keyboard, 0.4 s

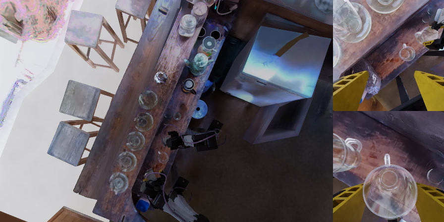R 27 1522 -139, -43 90 -8, -15 2 99, 80. L -86 1349 -356, -18 91 37, 88 -1 47, 94. Camera 1590, 0 100 6, 100 0 0

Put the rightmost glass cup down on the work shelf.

R> f3 x7
